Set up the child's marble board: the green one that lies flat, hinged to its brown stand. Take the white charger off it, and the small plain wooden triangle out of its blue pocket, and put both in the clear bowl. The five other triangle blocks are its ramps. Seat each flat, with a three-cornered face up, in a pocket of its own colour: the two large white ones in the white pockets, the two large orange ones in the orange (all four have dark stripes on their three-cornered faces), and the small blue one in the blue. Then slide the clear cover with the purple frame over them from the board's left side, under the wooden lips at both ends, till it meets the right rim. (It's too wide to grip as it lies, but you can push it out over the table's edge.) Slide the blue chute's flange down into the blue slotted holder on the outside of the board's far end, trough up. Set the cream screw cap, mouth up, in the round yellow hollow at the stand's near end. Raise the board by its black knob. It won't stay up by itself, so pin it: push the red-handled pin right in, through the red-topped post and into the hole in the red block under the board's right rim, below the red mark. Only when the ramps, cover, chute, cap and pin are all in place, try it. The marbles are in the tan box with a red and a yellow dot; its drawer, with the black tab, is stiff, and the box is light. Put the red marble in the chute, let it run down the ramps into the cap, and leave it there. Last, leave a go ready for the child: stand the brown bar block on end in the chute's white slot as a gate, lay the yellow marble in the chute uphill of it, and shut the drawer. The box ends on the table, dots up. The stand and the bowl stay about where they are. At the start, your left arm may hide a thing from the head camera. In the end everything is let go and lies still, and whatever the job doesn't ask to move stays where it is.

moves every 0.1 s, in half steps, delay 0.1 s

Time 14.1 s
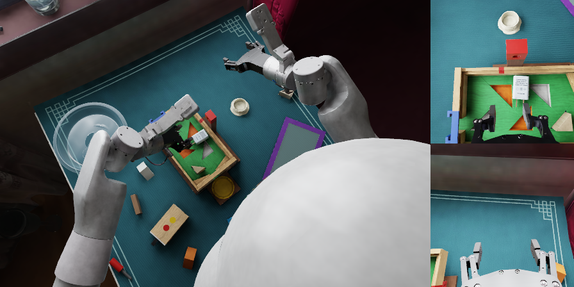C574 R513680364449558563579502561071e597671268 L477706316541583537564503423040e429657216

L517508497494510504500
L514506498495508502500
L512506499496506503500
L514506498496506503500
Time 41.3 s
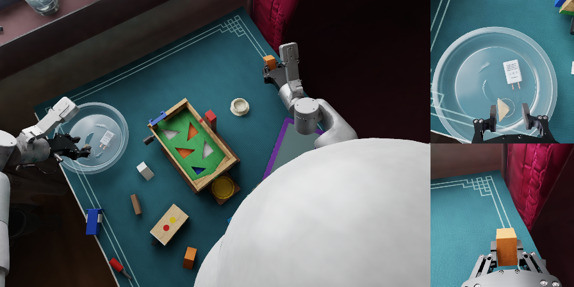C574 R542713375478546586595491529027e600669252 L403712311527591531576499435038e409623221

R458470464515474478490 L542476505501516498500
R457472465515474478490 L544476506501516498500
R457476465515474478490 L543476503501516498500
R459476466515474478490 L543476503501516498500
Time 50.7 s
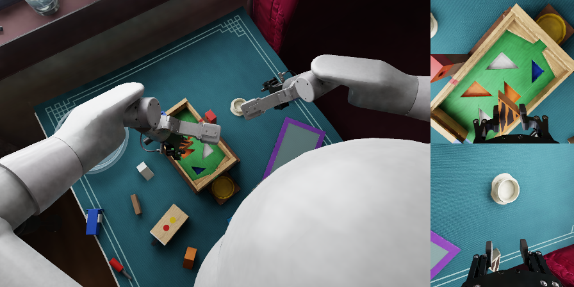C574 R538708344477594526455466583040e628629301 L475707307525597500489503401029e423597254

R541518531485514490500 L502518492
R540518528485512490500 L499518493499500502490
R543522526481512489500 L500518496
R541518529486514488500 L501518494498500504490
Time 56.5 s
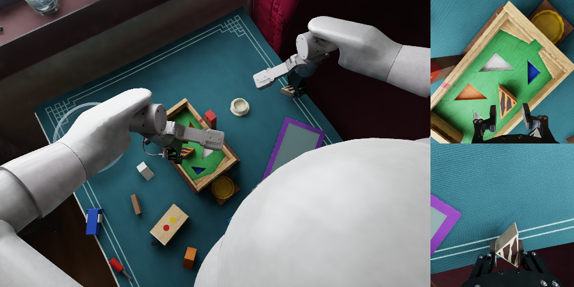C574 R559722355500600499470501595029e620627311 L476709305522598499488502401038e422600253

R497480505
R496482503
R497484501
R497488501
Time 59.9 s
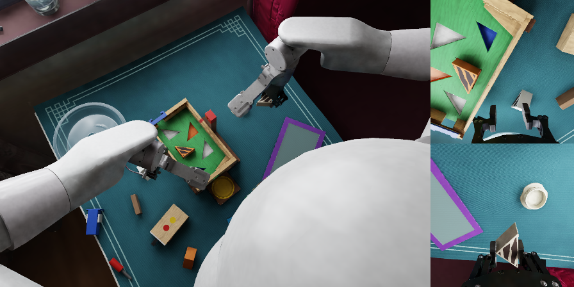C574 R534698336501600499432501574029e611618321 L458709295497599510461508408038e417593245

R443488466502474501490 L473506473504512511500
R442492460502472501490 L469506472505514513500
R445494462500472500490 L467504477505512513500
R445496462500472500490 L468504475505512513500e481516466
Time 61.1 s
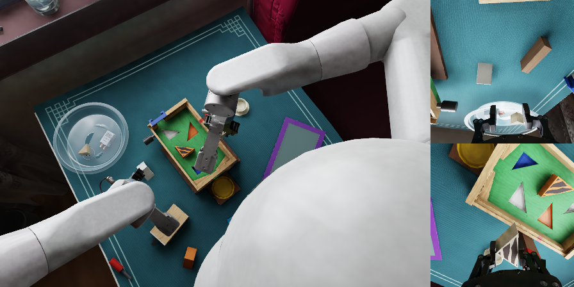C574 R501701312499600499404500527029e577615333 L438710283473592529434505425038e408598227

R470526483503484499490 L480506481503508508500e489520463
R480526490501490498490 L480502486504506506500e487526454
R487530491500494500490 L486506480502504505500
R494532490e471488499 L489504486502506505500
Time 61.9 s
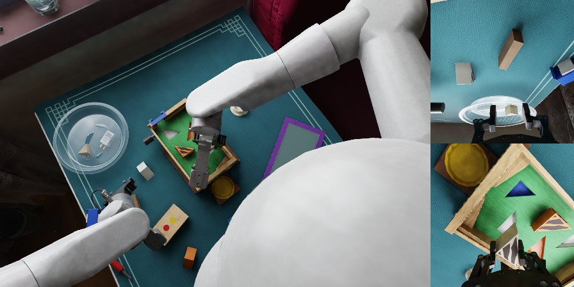C574 R493711307499600499401500516029e563612333 L431711278468588536427501431038e405603215

R498518495500496500490e483494498 L495504493501504503500
R497518496e481490497 L494504490501504503500e499526462
R498510504 L495504491e498532459
R501504503 L500506491
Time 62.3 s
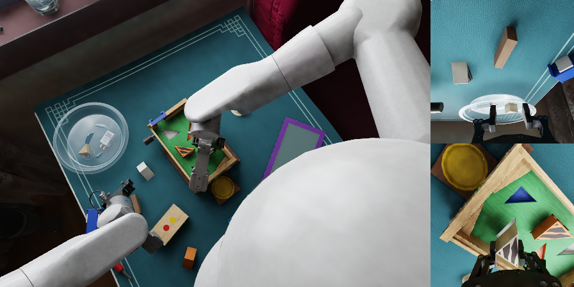C574 R493714306499600499401499514029e561612332 L429711278467586538426501433038e405605211

L502504496
hold
L502502496
L501502498
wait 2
R498502499499500502490
R497502496500498504490
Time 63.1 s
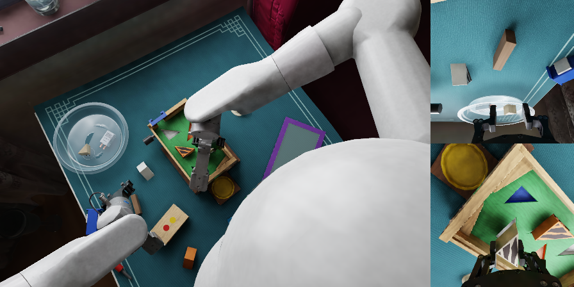C574 R493714307499600500401499514029e561612332 L430711277467587537426501433038e405607208

R500506496
R502510496
R501514498
R501514498
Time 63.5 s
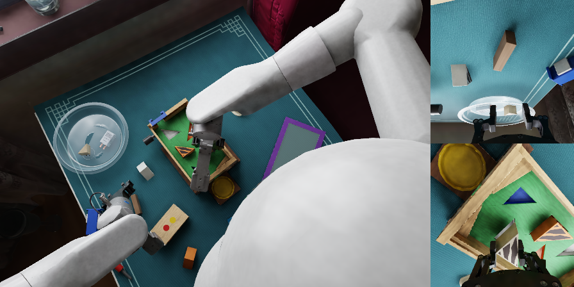C574 R492715307497600500401497513029e561612332 L430711277467587537426501433038e405607209

R502516496
R502516496
R502512496
R500500500
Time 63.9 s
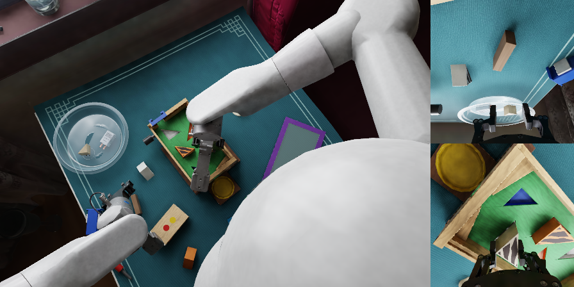C574 R492716307497600500401497513029e561613332 L430711277467587537426501433038e405607209

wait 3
R500498500
R500492500
R501494498
R499496497499502497490
R501500498
R496502500
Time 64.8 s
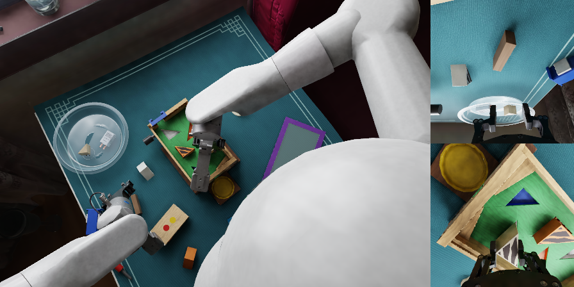C574 R493716306499600499401499513029e561613332 L430711277467587537426501433038e405607209

R498506499
R499506497
R501512498
R501516498e490500497
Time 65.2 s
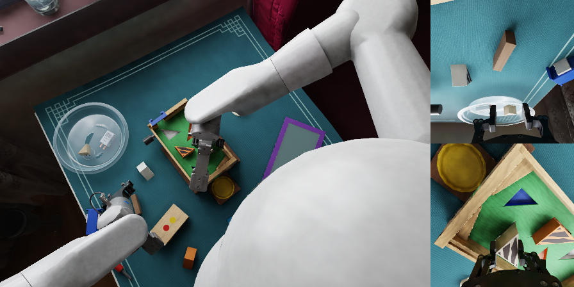C574 R492716306499600499401499514029e560613332 L430711277467587537426500433038e405607209

R501514498e492498498
R500504500
hold
hold
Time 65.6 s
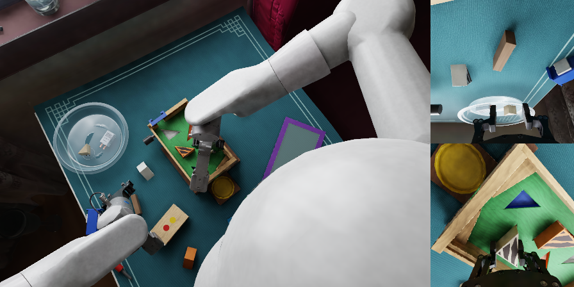C574 R493718306499600499401499514029e559613332 L430711277467587537426500433038e405607209

hold
R501500498500500500514 L507506504
R501500498500500500511 L516510508
R500500500500500500507 L522510511
L523510511e505526518
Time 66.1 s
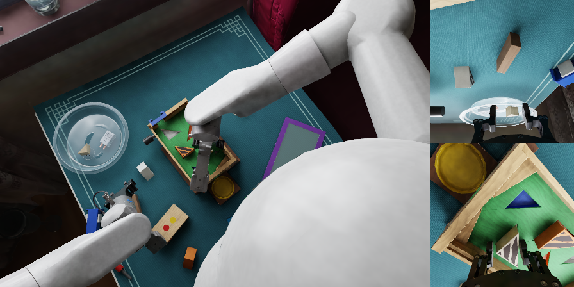C574 R493718306499600499401499514038e559613332 L432712278467587537426500433038e405609212

R500478500 L523512511e506528516
R500456500 L524514510
R509442491499504502500 L520510510
R521438479498508504500 L517508511
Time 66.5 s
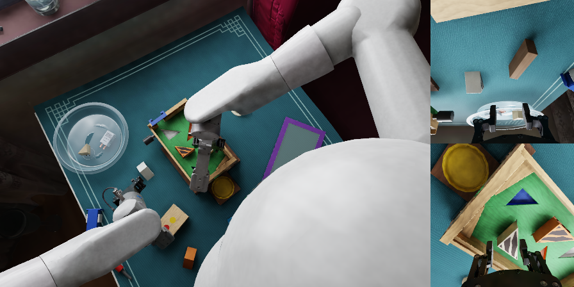C574 R493713305499600499401499514038e561610333 L436715280467587537426500433038e406613216

R524450478498508504500 L513508509
R533458478497514505500 L514508507
R544460473496520507500 L514508507
R546464474496520507500e559486502 L514506507
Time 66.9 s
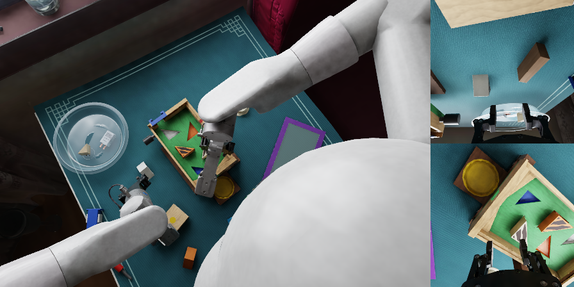C574 R500703300496600497403497523038e569606334 L439716282467587537426500433038e407615220

R542468496494526508500e572490498 L516508508
R542472518493532510500 L520510510
R538476536493536510500 L522512511
R535482542493538510500 L522512511
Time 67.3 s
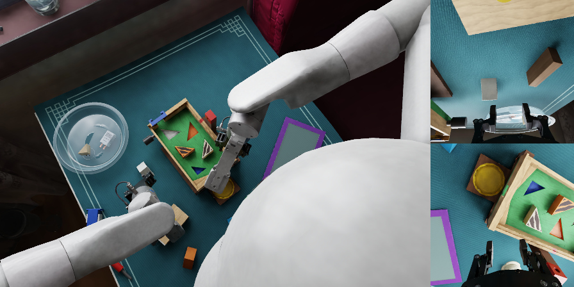C574 R509696302488599494411492545038e587605332 L443718284467587537426500433038e409617225

R521494557493536510500 L520510510e512504535
R511504563492530507500 L518508509e510500534
R506506556495524506500 L511504510
R498510546497516505500 L508504506
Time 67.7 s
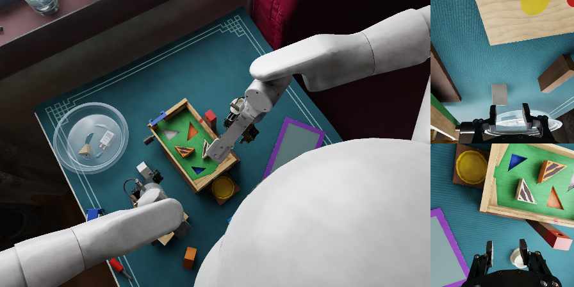C574 R511696312481598493422490562038e598606329 L447720286467587537426501433038e410619230

R495512538499510502500 L507504504
R493510532497508501500 L505504503
R492508525 L505504503
R495508520499504502500 L504504502e506494516
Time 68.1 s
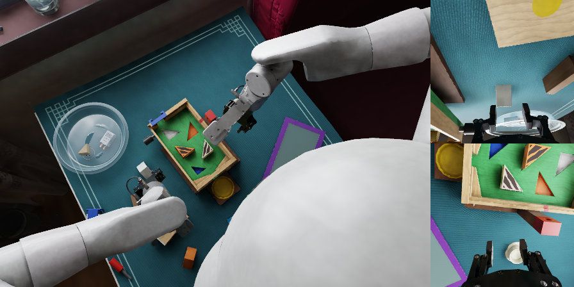C574 R510697320479597493427489567038e600607328 L448721287467587537426500433038e411619232

R497506514 L504502502e505492518
R497506512500504500500 L500498504
R496504513 L501500503
R496504513499502502500
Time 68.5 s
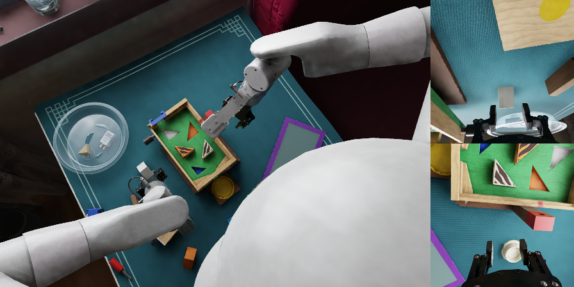C574 R509699323478597493429489569038e600607329 L449721287467587537426501433038e412619234

R497504512497502501500 L500502500
R498504508
hold
Re504510497
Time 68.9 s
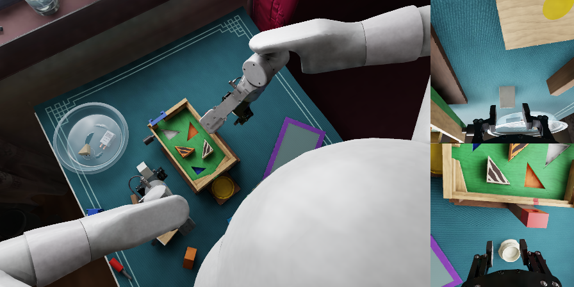C574 R509699325478597493429489570038e599608329 L449721288467587537426501433038e412619235

Re505510498
R503504499
R504502500
hold
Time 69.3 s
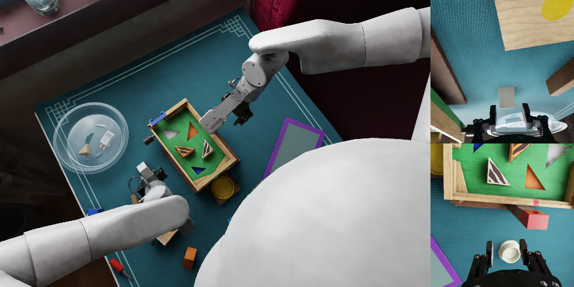C574 R508699325478597492429489570038e599609329 L449721288467587537426500433038e412619235

hold
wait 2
L496514507500502500500
L493530514
L488538514
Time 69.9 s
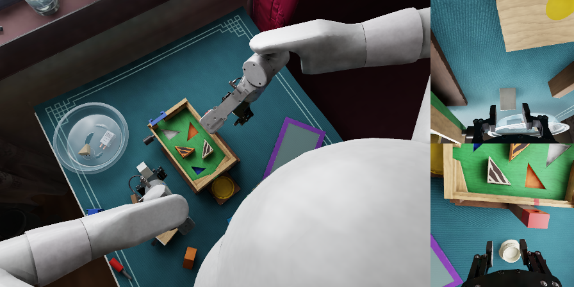C574 R509699325478597492429489570038e600609328 L448723289467587538425501433038e413620235

L488538516
L490528511
L494516508
L497506505
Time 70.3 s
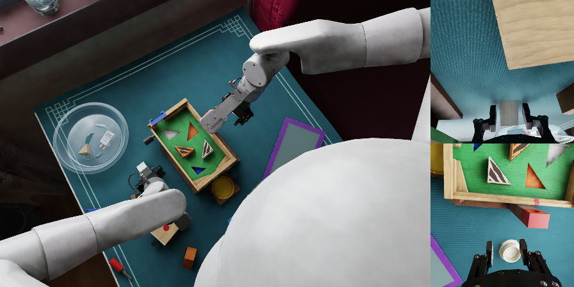C574 R509699325478597492429489570038e600609328 L446730291467587537425500434038e414623236

hold
L501498503500502500479
L501498503500502500479
L501498503502500501487
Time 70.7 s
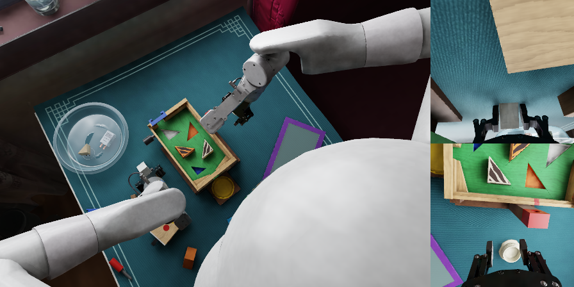C574 R509699325478597492429489570038e600609328 L446731291467587537425500434029e414623236

L499498502502500501492
L500500500500500500492
L501500498500500500492
L501480498
L500460500
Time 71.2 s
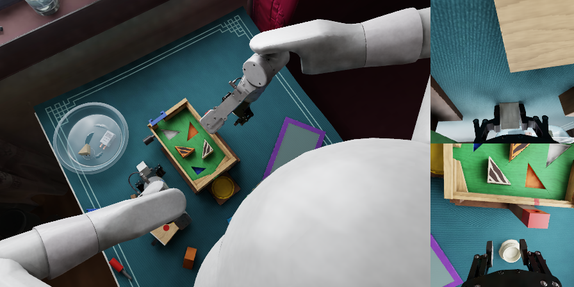C574 R509699325478597492429489570038e600609328 L446730291467587538425500434027e414623236

L497442505
L499436506
L499460506
L499484506
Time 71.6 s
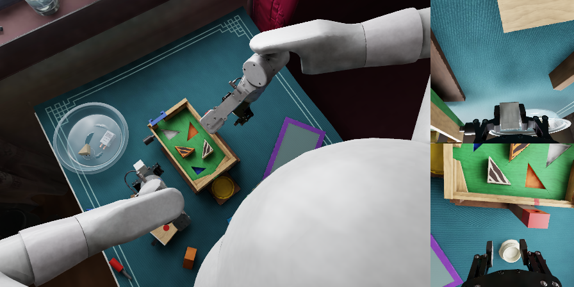C574 R509699325478597492429489570038e600609328 L446720291467587537425500434027e412618234

L499496502
L499496502
L499496502
L499496502
L499496502
L499496502
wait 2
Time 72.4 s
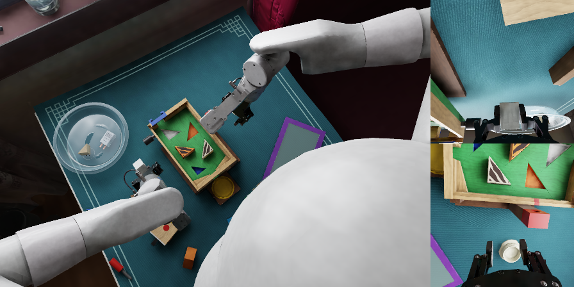C574 R509699325478597492429489570038e600609328 L446719291467587538425500434027e411617234

hold
R496494498498504499500 L504490502497490488490
R495488497498506499500 L509480504494480475490
R491486496496504500500 L510474512495476473490
R490484493496504500500 L511474510495476473490
R489482499498506499500 L509474509495476473490
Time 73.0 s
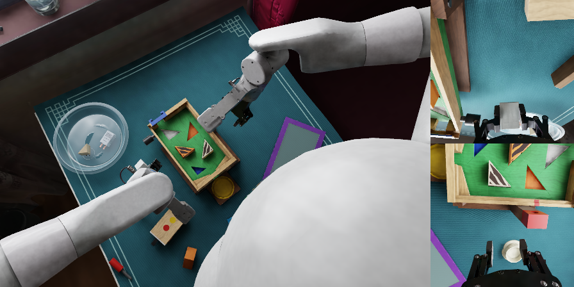C574 R508697324478597490432492573038e599609329 L449716291478593529436509424027e409615229

R490482497496504500500 L507474508495476473490
R490482497496504500500 L508478511495476473490e492488480
R491482500498506499500 L507480508494476472490e494490481
R494488499 L500486509498488486490
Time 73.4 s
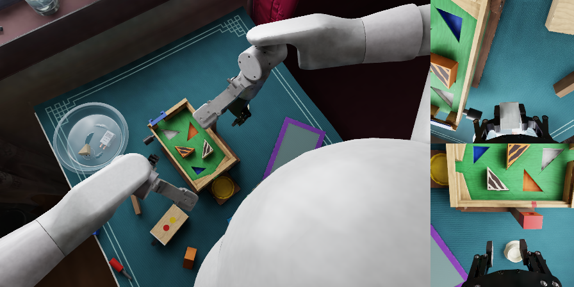C574 R507694323479597489435495576038e598608329 L452711292494597521453516413027e408614225

R496494500 L495496506
R496498500
R497498501
hold
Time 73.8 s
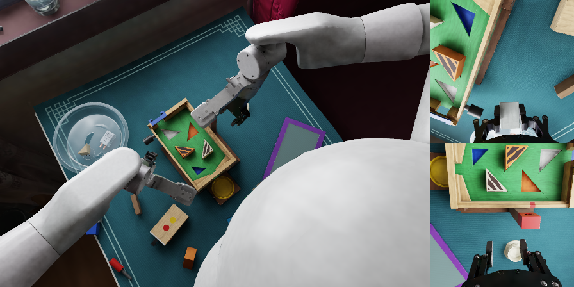C574 R506693323479597489435495576038e598608329 L451710293496598521457518412027e407613223

hold
hold
R497498501
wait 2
R494496499497502501500 L506494501497490488490
R491494496494506499500 L512488503494478477490
R491494496495508497500 L506482510494474472490
R492496494495506497500 L509484509494476472490
R493496492494506499500 L507486508493476474490
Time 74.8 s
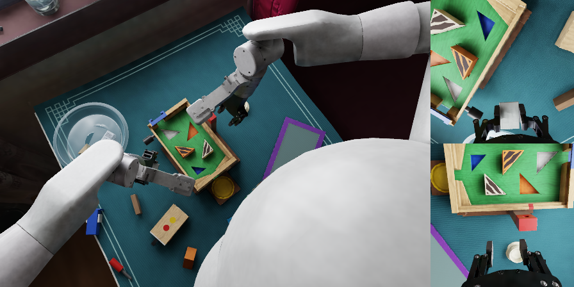C574 R505692322479597486439498579038e597608330 L454708293511598517473519406027e407614220

R493498492494508499500 L509486509494476472490
R492498494495508497500 L509488509495474473490
R490498493495506497500 L507488508495474473490
R491496491494506499500 L508490506494476472490
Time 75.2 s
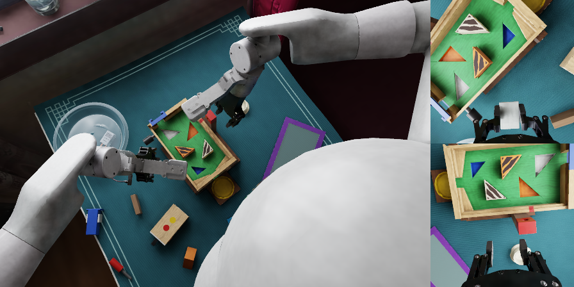C574 R503691321479596484443502582038e595609330 L457705294528595516494518402027e406615217

R493498492494506499500 L507490508493476474490
R492500494495508497500 L508490506493476474490
R493498492495508497500 L510490507494476472490
R491498491494506499500 L508492506494474472490
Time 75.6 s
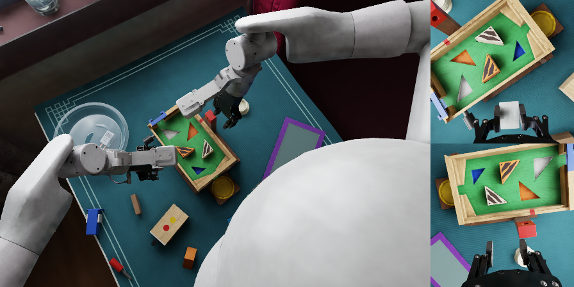C574 R502690320479596481448506585038e593609331 L460703295544588517514512402027e406617213

R492498494494506499500 L508492506491474473490
R492498494495508497500 L508492506491474473490
R493498492495508497500 L508492506492474476490
R491500491495506497500 L508494506490474475490
